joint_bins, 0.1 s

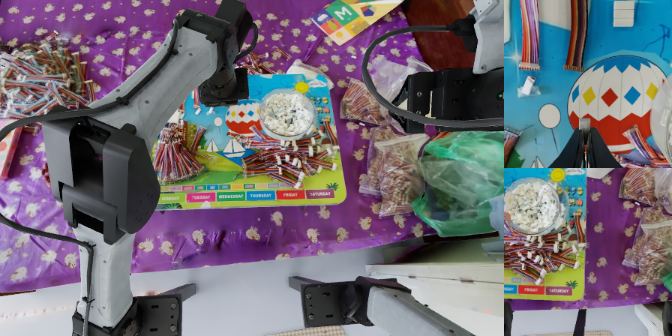R joints -13 78 99 -84 -7 -12, 278 -275 301, 46 2 -89, 1 -100 -1, 98. L joints -26 132 118 -64 -1 -27, 452 10 72, 20 -8 -98, 2 -100 8, 6. Camera 91 -6 612, 33 -5 -94, -6 -100 3

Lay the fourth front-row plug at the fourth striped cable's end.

128 128 128 128 128 128 255 129 129 119 140 128 128 5
